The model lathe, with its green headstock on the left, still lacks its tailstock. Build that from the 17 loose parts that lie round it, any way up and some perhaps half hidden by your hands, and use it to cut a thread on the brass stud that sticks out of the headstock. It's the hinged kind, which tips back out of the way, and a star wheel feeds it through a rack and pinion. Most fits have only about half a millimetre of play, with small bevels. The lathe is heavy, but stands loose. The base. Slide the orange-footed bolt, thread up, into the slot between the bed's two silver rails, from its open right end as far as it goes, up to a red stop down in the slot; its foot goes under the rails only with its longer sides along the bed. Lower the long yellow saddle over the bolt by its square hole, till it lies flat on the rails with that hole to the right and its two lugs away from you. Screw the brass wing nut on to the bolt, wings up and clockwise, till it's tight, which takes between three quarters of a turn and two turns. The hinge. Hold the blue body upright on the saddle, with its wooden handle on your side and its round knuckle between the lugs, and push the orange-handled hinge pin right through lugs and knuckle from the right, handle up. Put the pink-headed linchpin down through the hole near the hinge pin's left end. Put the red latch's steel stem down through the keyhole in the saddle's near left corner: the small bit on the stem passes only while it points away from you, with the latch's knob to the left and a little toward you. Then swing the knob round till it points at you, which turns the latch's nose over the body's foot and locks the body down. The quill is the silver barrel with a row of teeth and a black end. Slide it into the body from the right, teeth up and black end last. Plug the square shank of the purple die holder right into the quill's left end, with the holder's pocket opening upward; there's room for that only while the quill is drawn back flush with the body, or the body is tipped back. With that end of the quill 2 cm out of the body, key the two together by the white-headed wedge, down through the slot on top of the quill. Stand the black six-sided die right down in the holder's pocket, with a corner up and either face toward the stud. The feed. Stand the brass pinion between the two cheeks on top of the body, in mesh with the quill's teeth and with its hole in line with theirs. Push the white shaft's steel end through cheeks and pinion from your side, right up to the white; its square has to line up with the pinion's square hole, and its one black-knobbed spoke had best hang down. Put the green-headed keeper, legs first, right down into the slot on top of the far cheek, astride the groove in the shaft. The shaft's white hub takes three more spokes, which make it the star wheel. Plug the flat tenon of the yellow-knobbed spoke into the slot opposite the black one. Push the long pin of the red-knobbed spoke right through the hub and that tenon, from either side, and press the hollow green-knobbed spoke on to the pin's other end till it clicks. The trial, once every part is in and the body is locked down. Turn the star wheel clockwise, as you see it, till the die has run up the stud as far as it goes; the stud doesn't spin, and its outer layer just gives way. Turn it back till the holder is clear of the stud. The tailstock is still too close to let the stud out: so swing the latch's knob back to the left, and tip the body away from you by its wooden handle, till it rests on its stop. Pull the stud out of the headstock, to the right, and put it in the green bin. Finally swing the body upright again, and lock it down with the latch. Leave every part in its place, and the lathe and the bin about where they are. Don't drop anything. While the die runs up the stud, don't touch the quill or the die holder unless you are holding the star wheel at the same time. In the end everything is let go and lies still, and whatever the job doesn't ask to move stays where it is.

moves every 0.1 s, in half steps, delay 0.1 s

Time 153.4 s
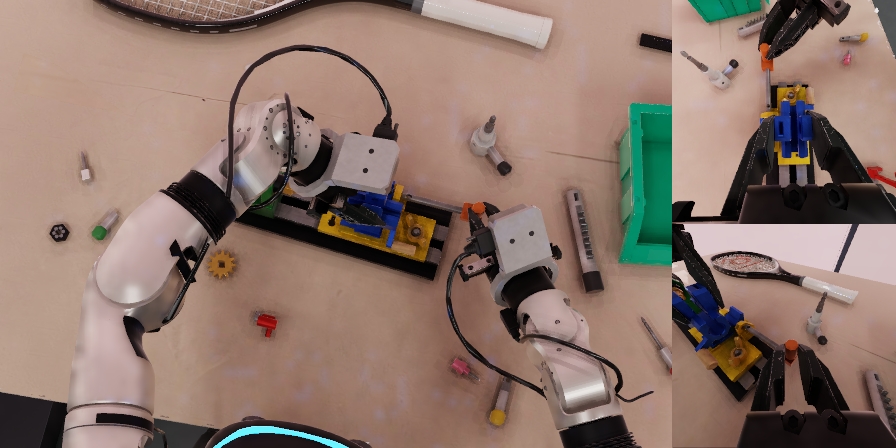C574 R540716318469544584593495537013e564692235 L515714314568571481472500404033e460673286

R514530477478500492490
R510532480485498497490
R505528485489498498490
R504526487489498498490
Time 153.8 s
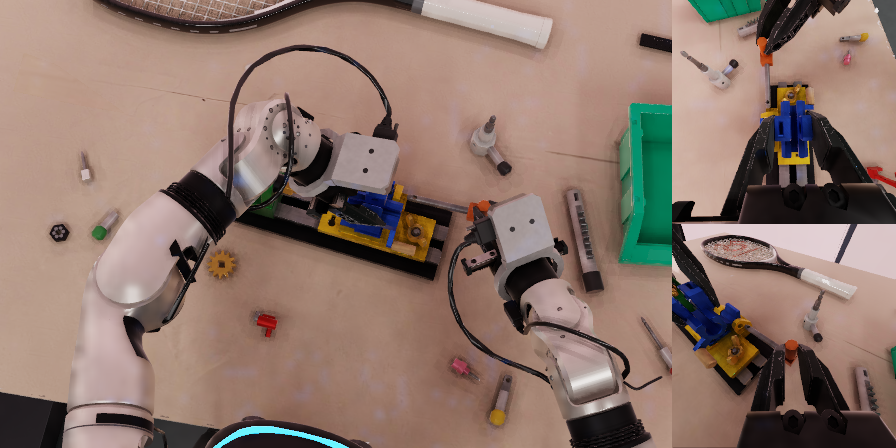C574 R541717317470550581593495538013e565689237 L515714314568571481472500404033e460673286

R502524487491498498490
R502524487491498498490
R502522489491500498490
R502522487491500498490
